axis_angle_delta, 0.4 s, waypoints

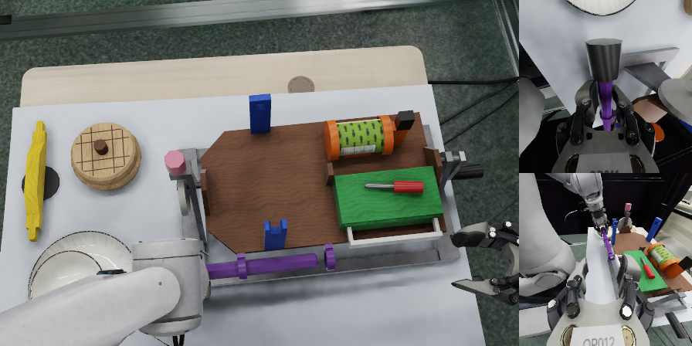R 299 -205 247, 13 99 -9, 99 -13 0, 55. L 338 153 101, 27 0 -96, 96 4 27, 25. Camera 129 62 1014, 37 -3 -93, -7 -100 0

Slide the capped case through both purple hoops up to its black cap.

right position: 0.0 0.0 0.0; gripper: 5.6
left position: 0.1 -0.7 0.0; rotation: 0.81 -0.56 -0.18 0.2; gripper: 0.0
